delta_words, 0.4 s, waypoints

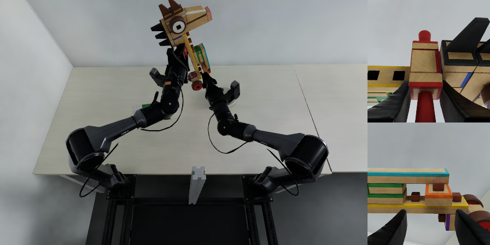R 91 611 535, -29 0 96, 28 96 8, 50. L -6 480 550, 21 -14 97, -30 -95 -8, 30. Camera 934, 0 88 48, 100 0 0

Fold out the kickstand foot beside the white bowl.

R up 1 tipaway 0 open 1 L left 3 up 7 near 1 tipaway 1 ccw 1 close 30
